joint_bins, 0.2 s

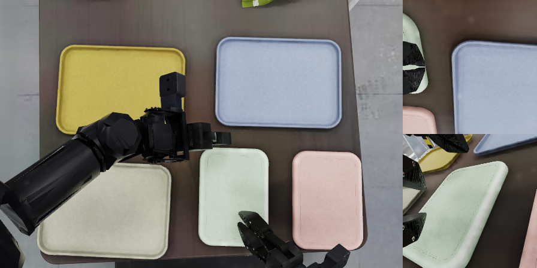R joints 32 -41 36 -106 -132 -4 2, 198 -103 -93, 58 51 -63, -75 3 -66, 35. L joints -48 16 -84 -55 123 35 18, 383 -79 -106, 2 -58 -81, 2 -81 58, 3. Camera 300 -8 851, 10 -1 -99, -4 -100 1

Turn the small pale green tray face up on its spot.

137 136 135 149 145 143 158 98 128 118 126 142 125 128 122 9
